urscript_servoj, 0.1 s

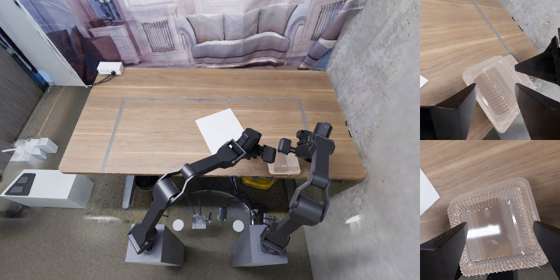R joints -27 97 74 -47 -17 -9, 358 -377 114, 41 12 -90, -21 -95 -22, 69. L joints -52 125 97 -5 9 -31, 362 -250 141, 39 -75 -53, -56 -65 51, 41. Camera -97 -13 977, 51 0 -86, 1 -100 0
servoj([-0.4729, 1.6998, 1.2867, -0.8289, -0.2980, -0.1583]) # right
rq_move(51) # right
servoj([-0.9024, 2.1820, 1.6952, -0.0829, 0.1575, -0.5410]) # left
rq_move(135) # left

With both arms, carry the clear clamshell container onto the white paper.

servoj([-0.4811, 1.7670, 1.3841, -0.8911, -0.3095, -0.1093]) # right
rq_move(32) # right
servoj([-0.9367, 2.2012, 1.7444, -0.1628, 0.1054, -0.5096]) # left
rq_move(98) # left
